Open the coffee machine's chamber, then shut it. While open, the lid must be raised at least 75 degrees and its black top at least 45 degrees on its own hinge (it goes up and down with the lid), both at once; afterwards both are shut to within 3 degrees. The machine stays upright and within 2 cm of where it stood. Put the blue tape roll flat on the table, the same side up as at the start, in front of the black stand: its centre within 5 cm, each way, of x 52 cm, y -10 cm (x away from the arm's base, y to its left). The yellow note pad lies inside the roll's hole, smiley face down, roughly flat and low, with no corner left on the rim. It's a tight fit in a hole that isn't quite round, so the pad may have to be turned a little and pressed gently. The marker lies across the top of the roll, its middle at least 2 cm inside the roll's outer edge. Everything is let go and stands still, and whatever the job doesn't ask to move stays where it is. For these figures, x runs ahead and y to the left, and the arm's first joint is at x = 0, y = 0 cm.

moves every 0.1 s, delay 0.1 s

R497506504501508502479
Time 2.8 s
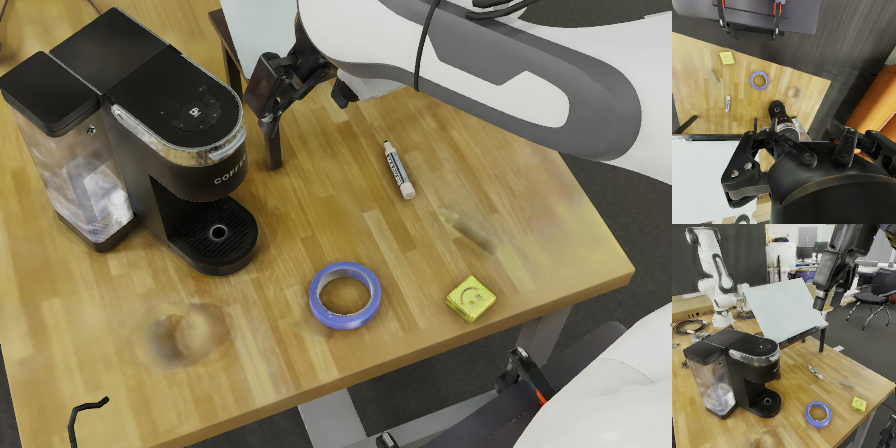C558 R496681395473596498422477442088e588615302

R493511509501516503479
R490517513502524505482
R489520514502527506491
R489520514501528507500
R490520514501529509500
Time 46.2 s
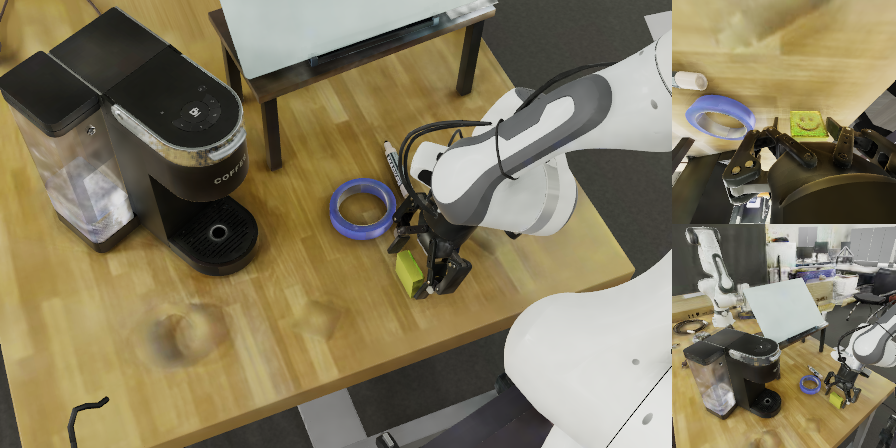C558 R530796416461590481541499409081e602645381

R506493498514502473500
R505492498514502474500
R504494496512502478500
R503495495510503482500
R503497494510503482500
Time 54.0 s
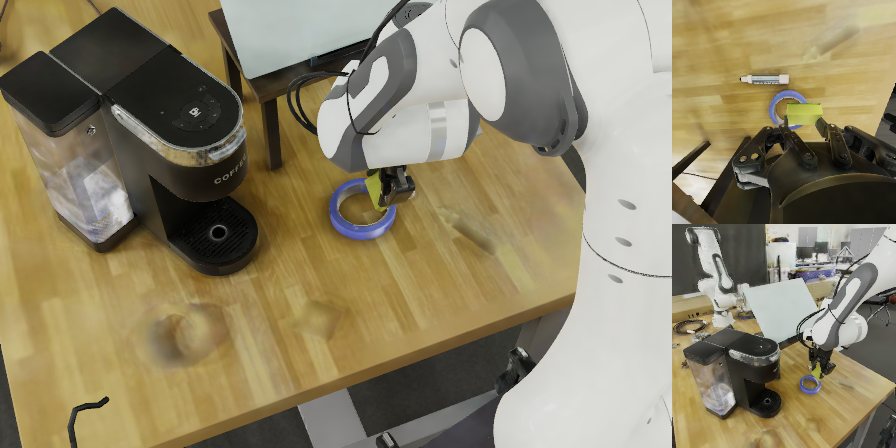C558 R521776442490600502528505404052e554626370

R485515508492500510490
R486515508492500510490
R487514508491500511490
R487514509491500511490
R487512507492499509490
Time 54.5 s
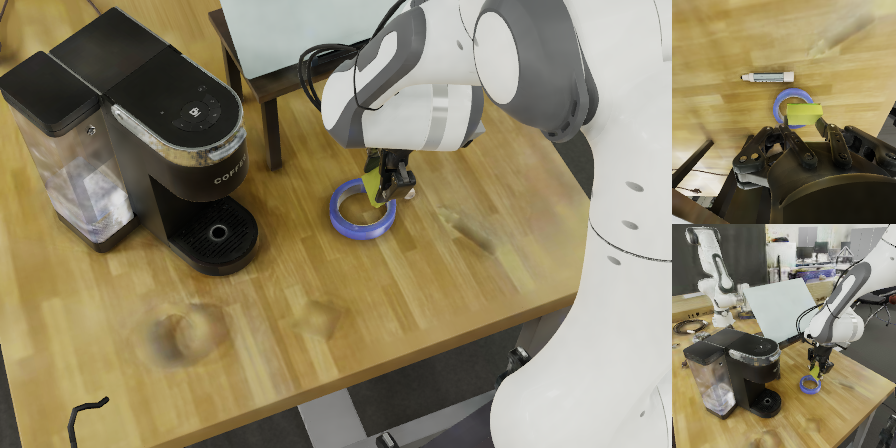C558 R520778445483598498527503404052e557628374

R487511505494499508490
R487510502495499506490
R487509499495499505490
R488508499495499505490
R488508499495499505490
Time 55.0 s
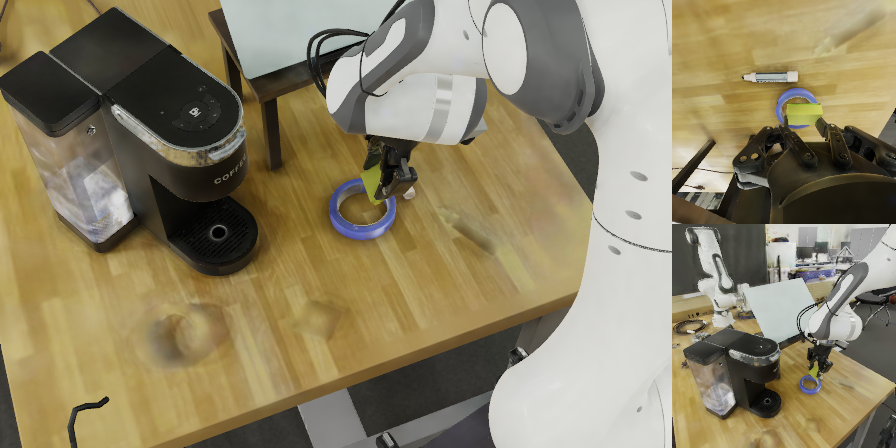C558 R519779447479598496527502404052e559631377

R491507500496499504490
R495506501497500503490
R498504501
hold
hold
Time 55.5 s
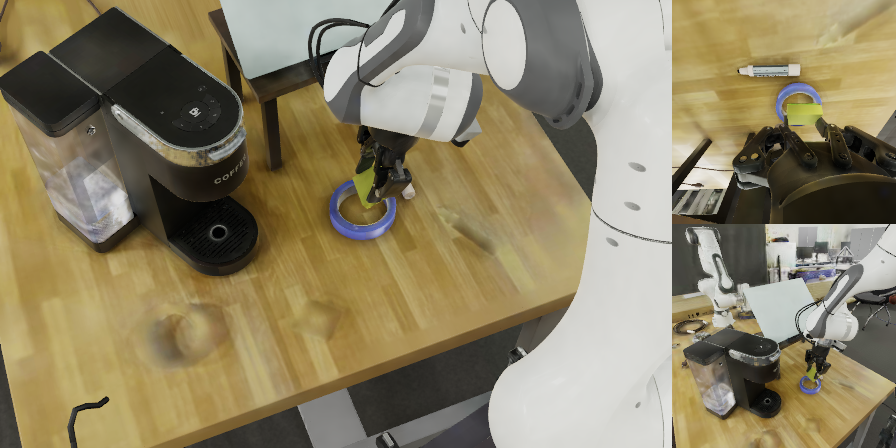C558 R517782447475596492527499404052e560633380

R500498499
R500497498
R501498498
R501498498
R501498499
R501498499
R501498499
R501498499
R501498499
R501498499
R501498498
R501499498
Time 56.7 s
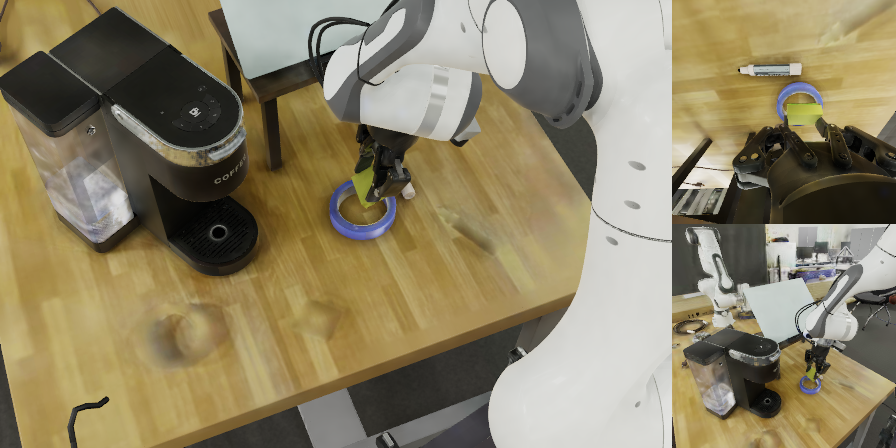C558 R517782447474596492527500404052e560633380

R501499498
R501500497
R501500498
hold
hold
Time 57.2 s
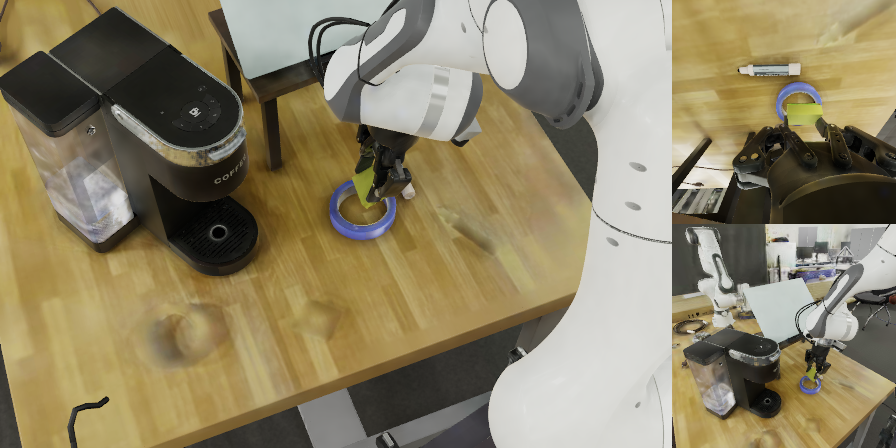C558 R517781447475596492528499404052e560632379

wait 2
R500506500
R501511499500500502490
R501511500
R500514501500500503490
R499516503500499504490
R498519504500499504490
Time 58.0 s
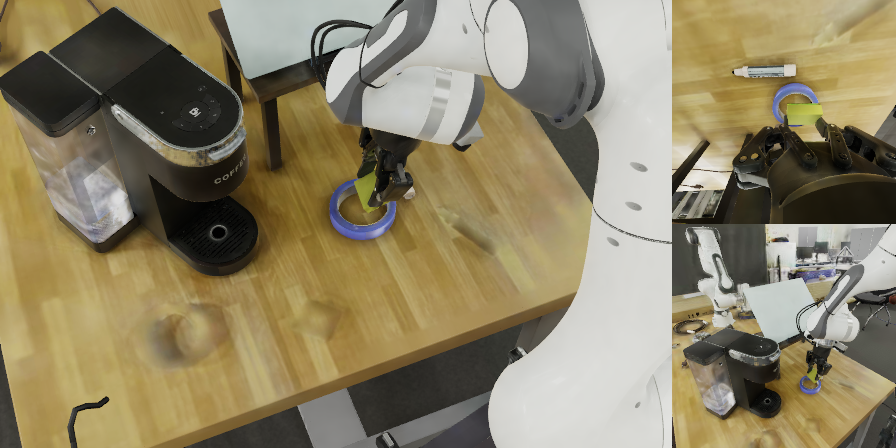C558 R518782445474596491526498404052e560632380

R498517505501499504490
R498517507501499504490
R497517508502499504490
R496517509502499505490
R496518510502499505490
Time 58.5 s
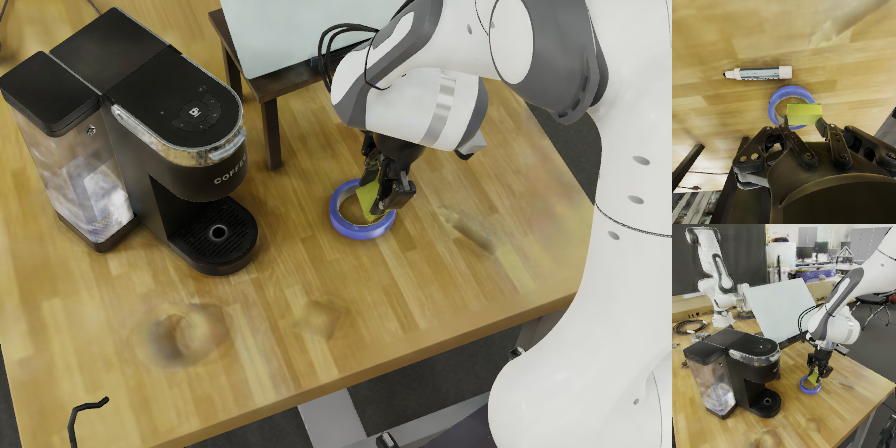C558 R518785443472595489526497404052e562634382

R496515511502499504490
R496513512503499503490
R495510512503499503490
R494509512503499503490
R494509512503499503490
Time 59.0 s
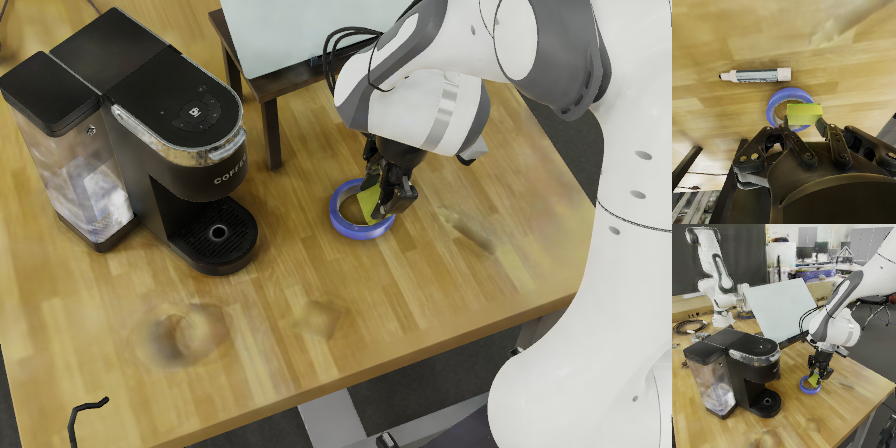C558 R519787443471595489527497404052e563636383

R495509512503499503490
R496509510502499502490
R497507507
R498504504
R498501502
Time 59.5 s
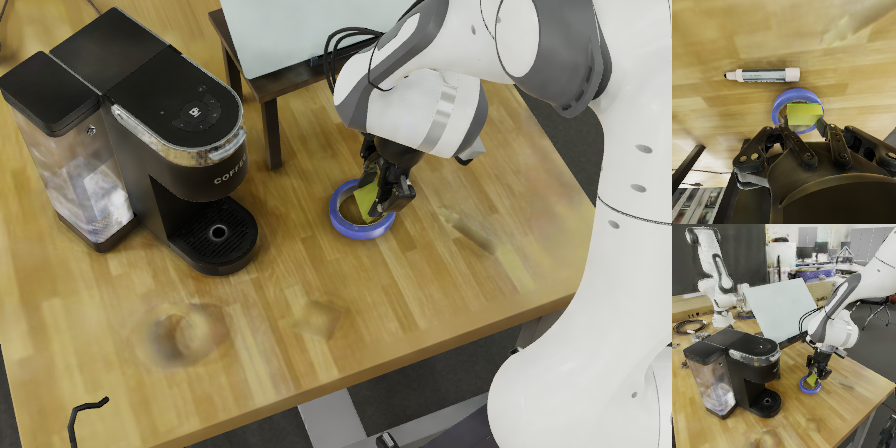C558 R517790446469595491527500404052e564638385

hold
R500497499
R501497498
R502498498
R502498498
R502498498
R502498498
R502498498
R502498498
R502498498
R502498498
R502498498
R502498498
R502499498
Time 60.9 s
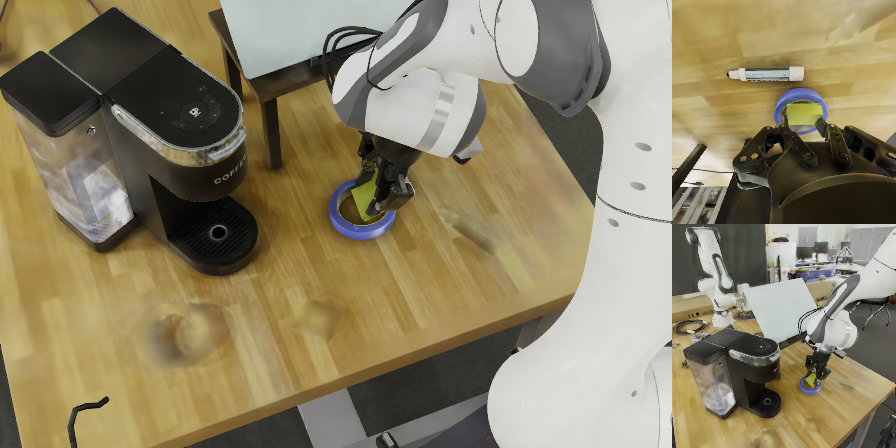C558 R517790447469595491528500404052e564638386

R501500498
R498500498498500503490
R495501497497500507490
R491501497496500511490
R489502497496500513490
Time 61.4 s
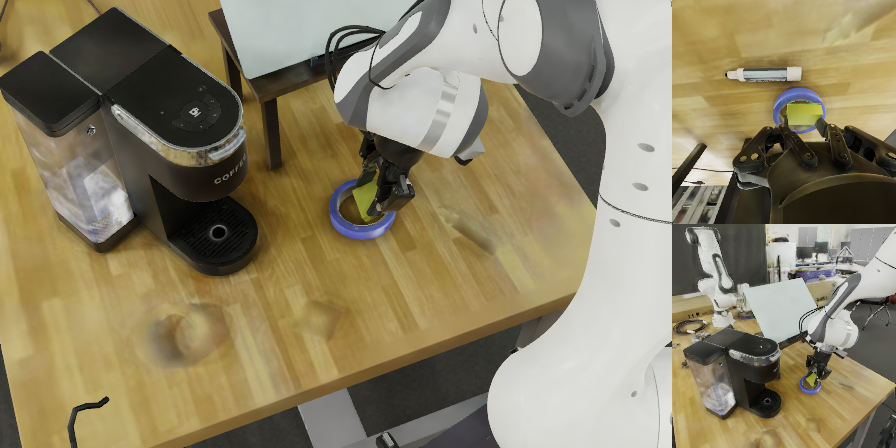C558 R517789446467594491527500404052e565638385

R487505498495500514490
R486507498495499515490
R484507499495499515490
R483507501495499516490
R483506504495499516490
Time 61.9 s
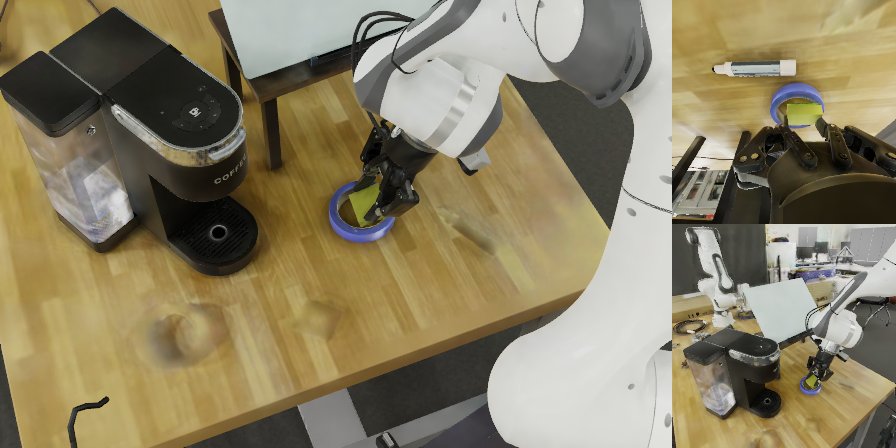C558 R515789443454588486527499404052e574640387

R484506506495500517490
R485505508496500517490
R486505509496500517490
R486504509496500517490
R486504509496500518490
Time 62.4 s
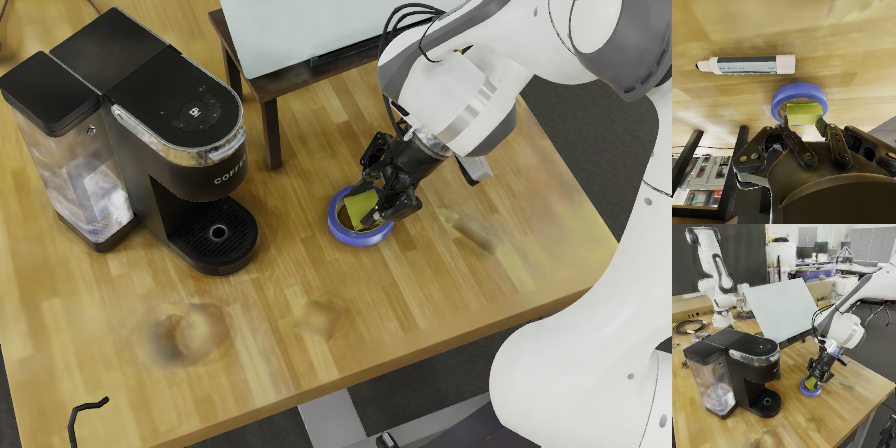C558 R514789442442579482528499404052e582645390

R487503509497500514490
R488503510498500511490
R488503509499500508490
R488504509500500506490
R489504509500500505490
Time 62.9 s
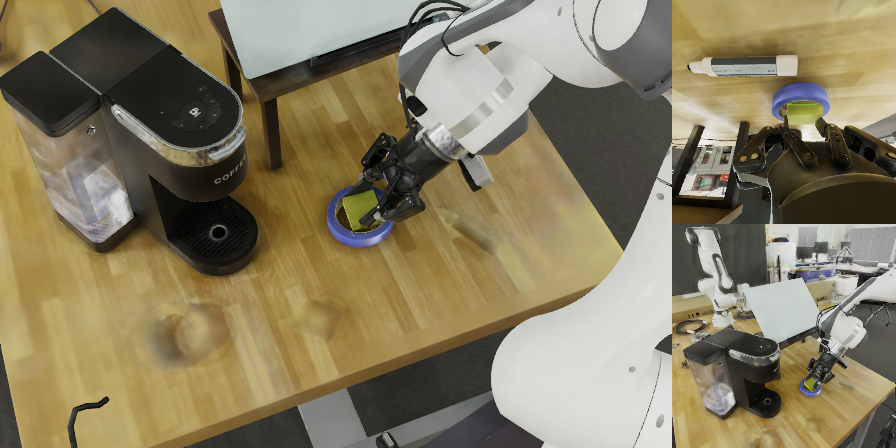C558 R513789442435574480528499404052e587649391

R490504509500501505490
R492503508500501504490
R495502506499501503490
R498500503
R500498502
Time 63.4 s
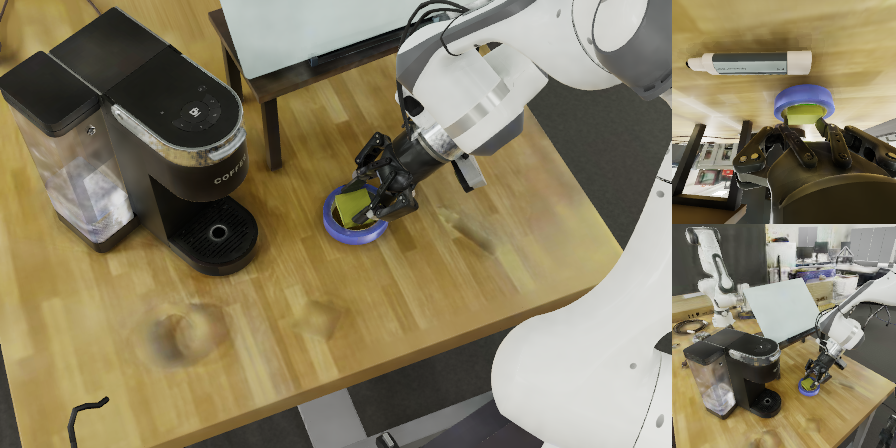C558 R511791444432571480527500404052e587652393

R501498500
R501498499
R501498498
R501499498
R501499498
R502499498
R502499498
R502499498
R502499498
R502499498
R502499498
R502499498
R502499498
R501499498
R501500498
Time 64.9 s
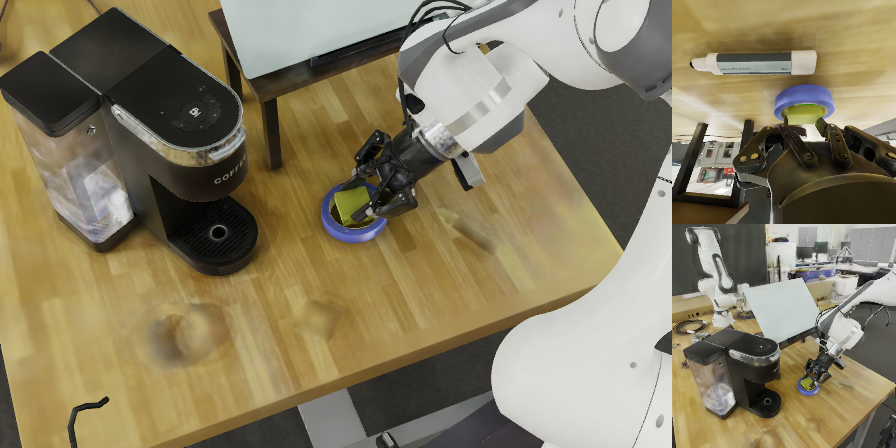C558 R510790445432570480527500404052e588652393

R501500498
hold
hold
hold
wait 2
R500501501500500500514
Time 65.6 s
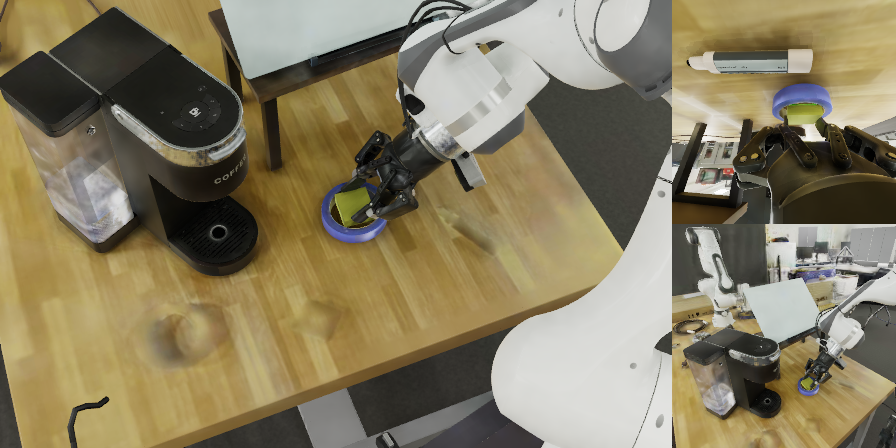C558 R511790444432571480527499404052e588652393

R500501501501500500513
R500501501501500500513
R500501501501500500506
hold
hold
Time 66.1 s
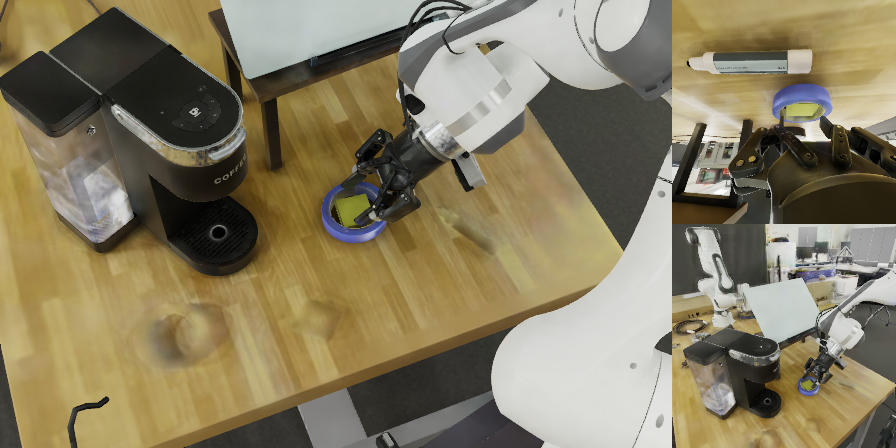C558 R511790444432571480527499404065e588652393

hold
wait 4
R501482501497504496500
R501463501494509491500
R504463503490514486486
R507469504488517483486
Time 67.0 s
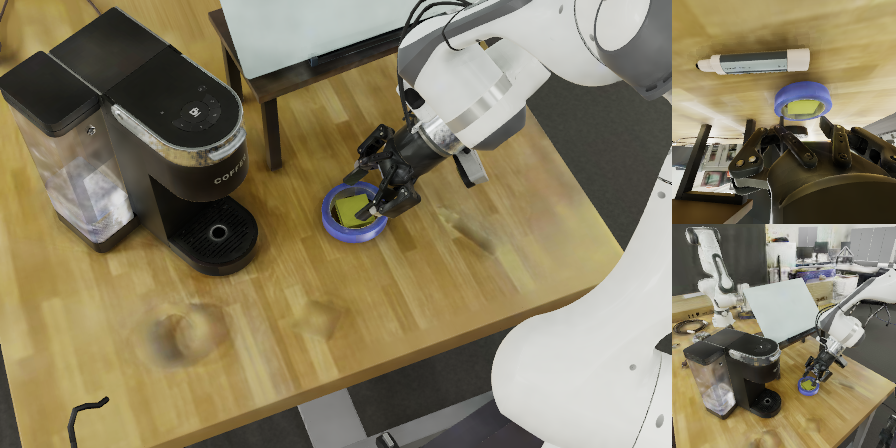C558 R511787445433572482522496403063e586649391

R509481504488519482489
R511492504488520481500
R512499505488521481500
R513502507489522481500
R513502508490522481500
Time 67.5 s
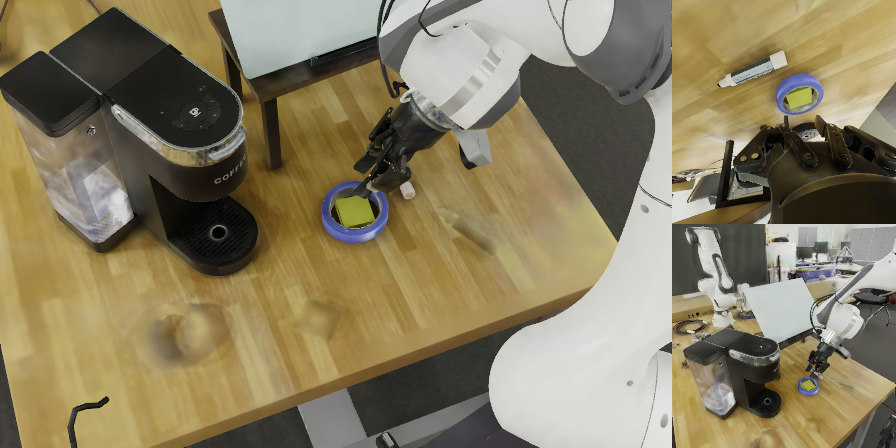C558 R514781448445582485496480402050e577639386

R513501509490522482500
R513500509491522482500
R513500509492523482500
R513500510493524482500
R512500510494524483500
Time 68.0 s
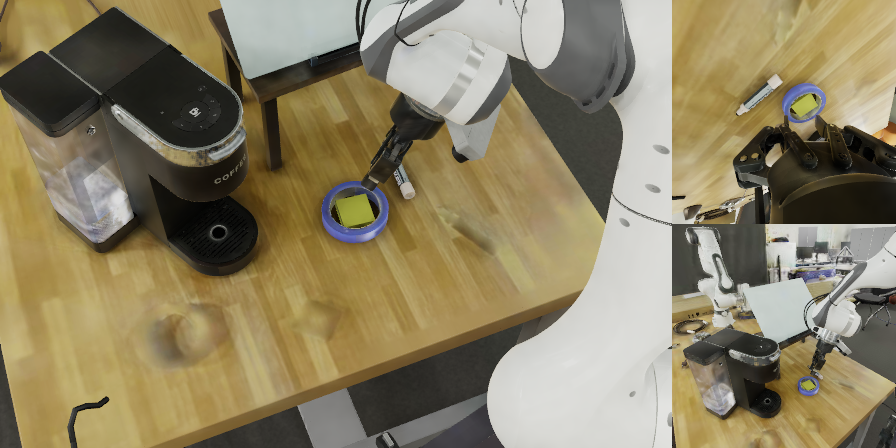C558 R520781452460591489462473412050e567636383

R511501510495524483500
R511501511495524484500
R512501511496525484500
R511501512497525484500
R511501513498526484500
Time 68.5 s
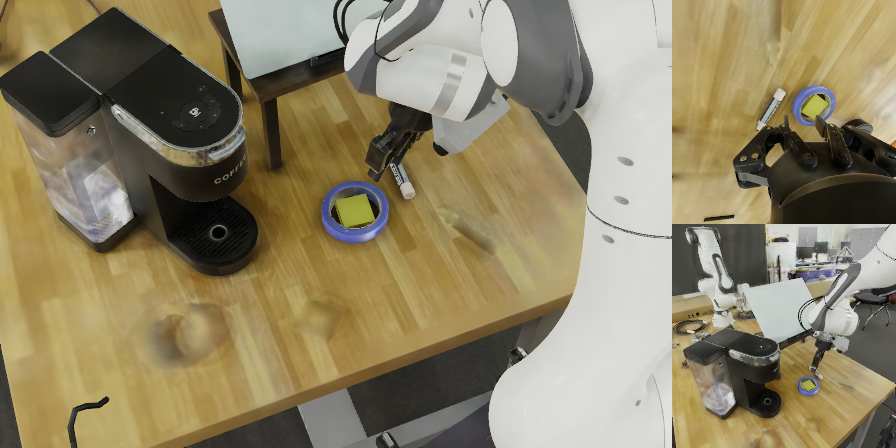C558 R524781455474596493435477427050e559634381

R510502513499526485500
R506502511499518489500
R506502511500517490500
R507502511500516490500e478505498
R508503511501516490500e478506498
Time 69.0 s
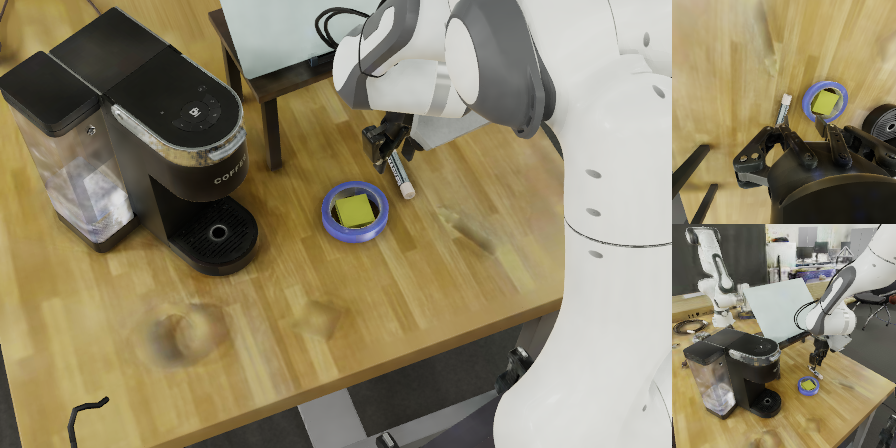C558 R527781457486599496416486447050e552634379

R506503511501516490500
R505504511501516490500
R506505512501517489500
R504506510501512491500
R502508509500507494500
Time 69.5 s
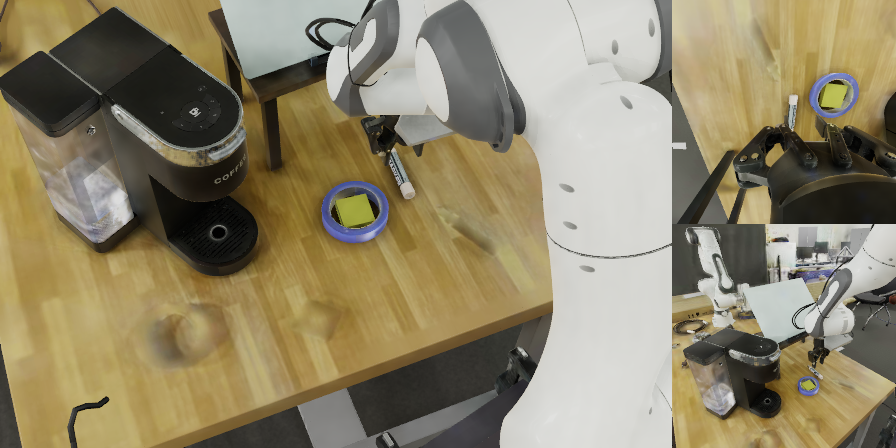C558 R530779460496600500406496467050e546634377

R501509507500504496500
R501509507499502496500
R502509507499501496500
R500508507499501497500
R499508505
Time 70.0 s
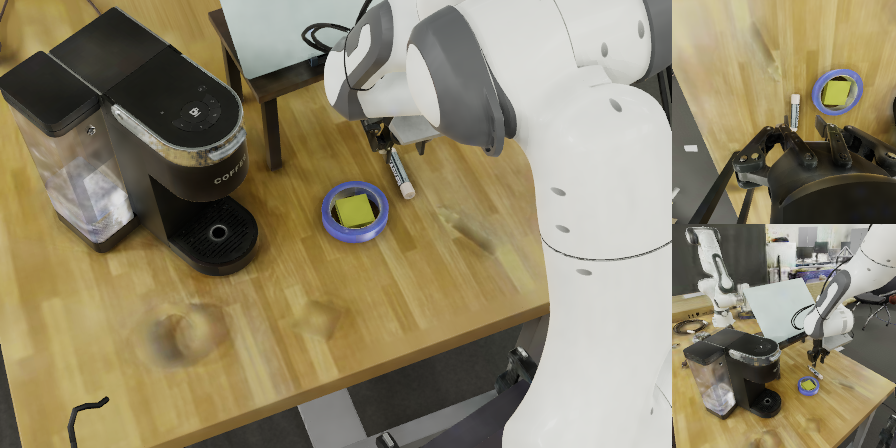C558 R531780460498600501405498470050e545634377

R499506503
R500503501
hold
R500498499
R500497498
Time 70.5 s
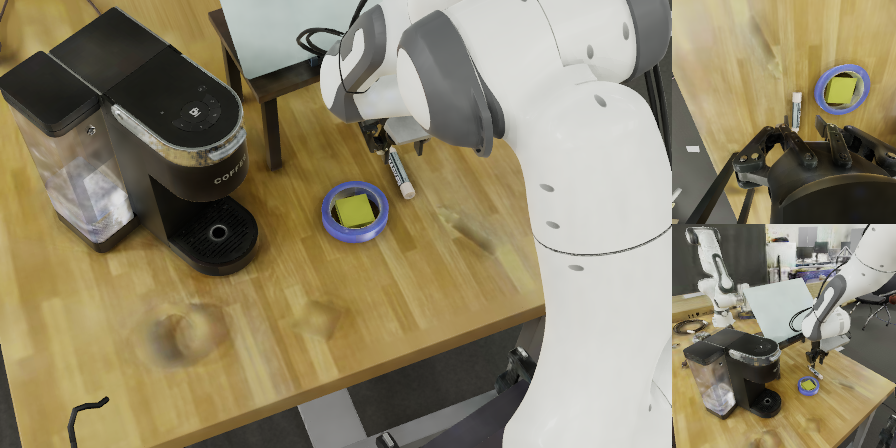C558 R530782462500600500405500470050e543637379

R500497498
R500498498
R500498498
R500498498
R500498498
R500498498
R500498498
R500498498
R500498498
R500498498
R500499498
R500499497
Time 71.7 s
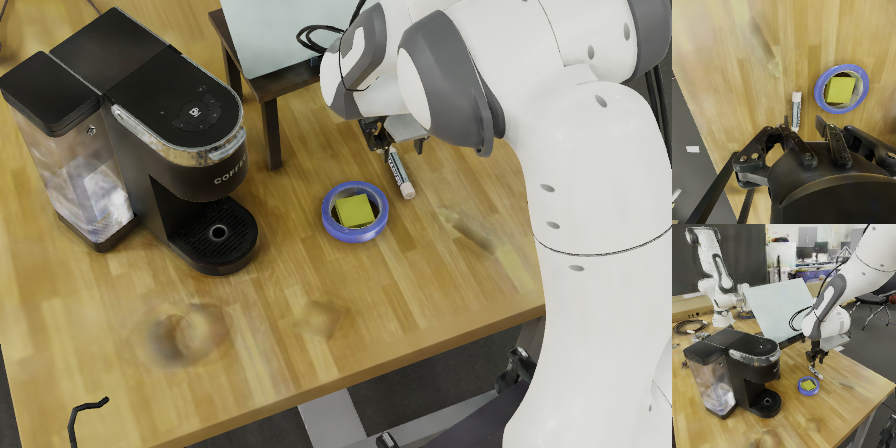C558 R530782462500600499405500470050e543637378

R501500497
R501500498
hold
hold
hold
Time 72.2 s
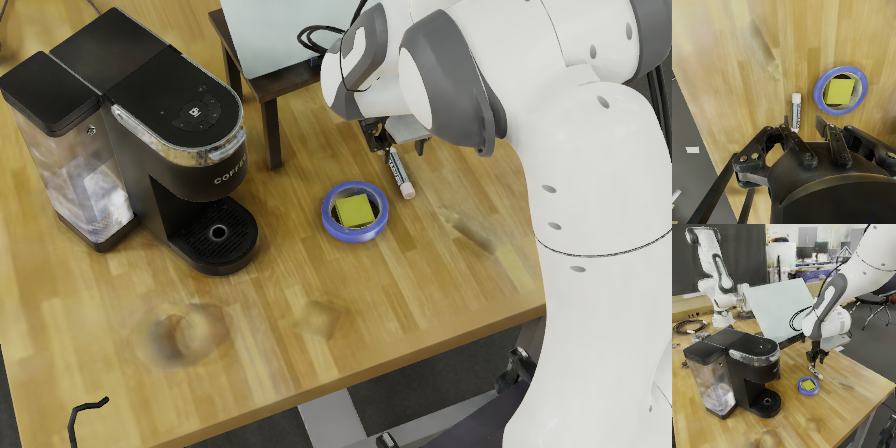C558 R531781461500600499404500470050e544636378

hold
R499512504
R498522507
R497526509
R498531511
R497532515
R497530517
R496527517
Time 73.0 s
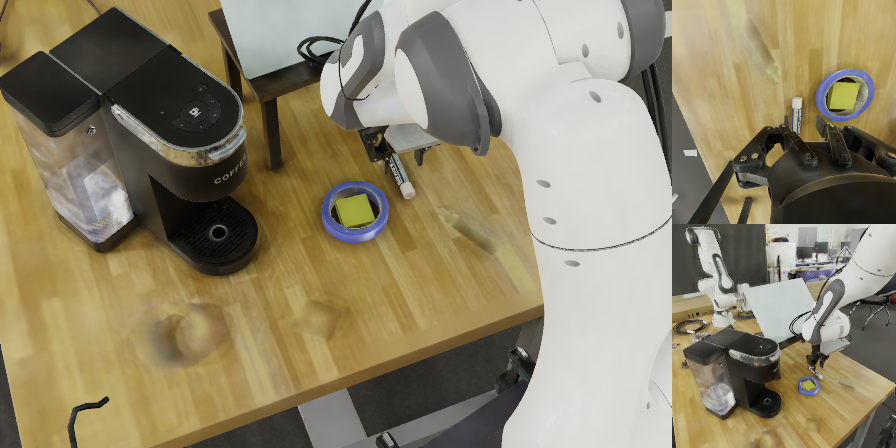C558 R531787460501600497405500470050e543639380

R496524516
R495522515503500501500
R495521514503500501500
R496521513
R496521513
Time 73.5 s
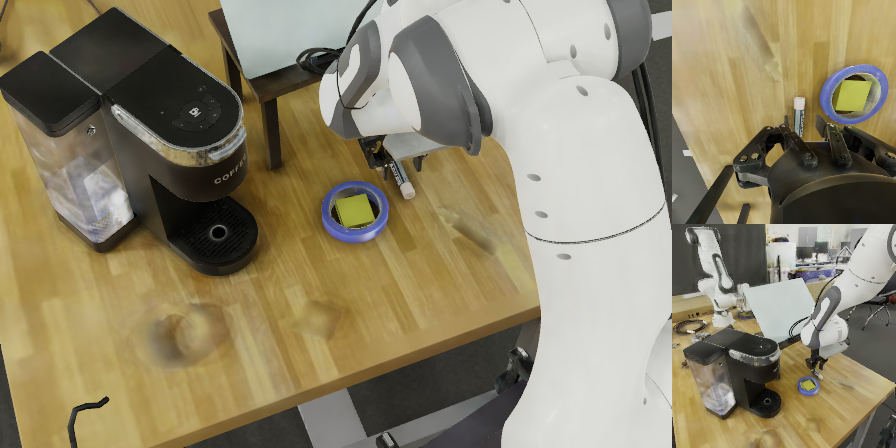C558 R531792461501600498405501470050e542643383

R496518513
R496515513
R496513513
R496511512
R497510510
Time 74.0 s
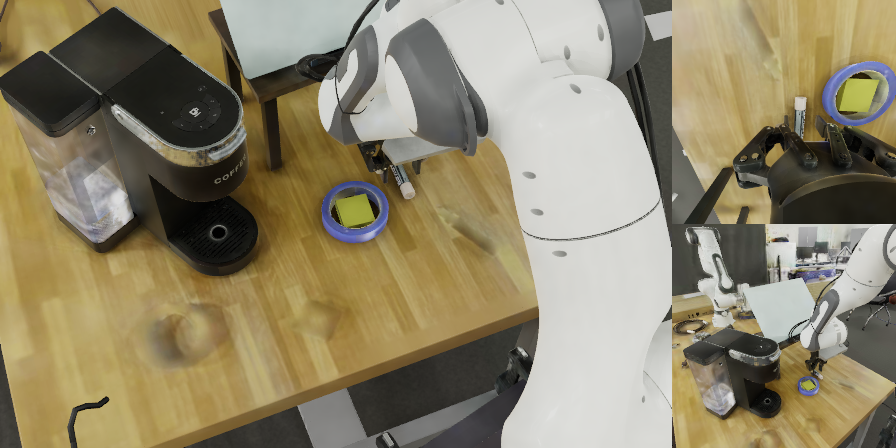C558 R530794462501600499405501470050e541645384

R498508507
R499505504
R499501502
hold
R500497499
